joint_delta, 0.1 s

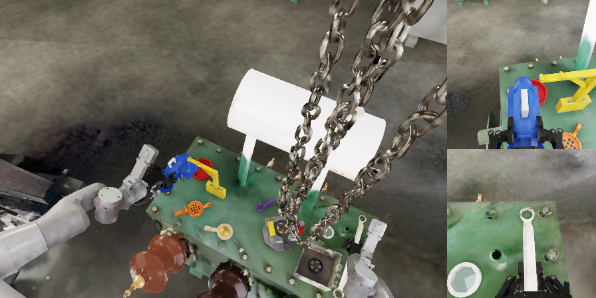R joints 50 44 -76 -77 91 16 -37, 597 -281 26, 72 -5 -70, -5 -100 2, 16. L joints -69 87 91 -109 -89 12 13, 503 371 164, 82 -14 -56, -17 -99 1, 32. Camera 149 0 1107, 47 22 -86, 43 -90 0

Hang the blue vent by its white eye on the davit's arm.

R500500500500500500500484 L498454497527476501548468
